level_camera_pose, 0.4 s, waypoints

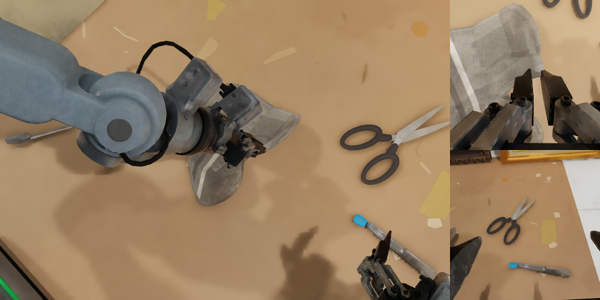R 246 720 85, 36 57 74, 89 3 -46, 101. L 55 871 261, 57 81 11, 56 -29 -78, 9. Camera 960, 0 96 28, 100 0 0
R561680271536557574589503454101 L514718315557581511556471422009

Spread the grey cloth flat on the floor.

L518726321552585509554476420000
